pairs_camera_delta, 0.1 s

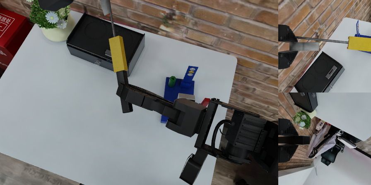R -31 -5 518, -85 -35 39, -43 3 -90, 18. L -93 -245 540, 41 -6 91, -87 28 41, 20. Camera 771, 0 -38 -93

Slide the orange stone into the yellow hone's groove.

R: position x=+2 y=-6 z=+0 rotation rx=+0.2 ry=+0.1 rz=+1.2 grip=-18 | L: position x=+13 y=+37 z=-5 rotation rx=-0.5 ry=+0.7 rz=+2.3 grip=-20
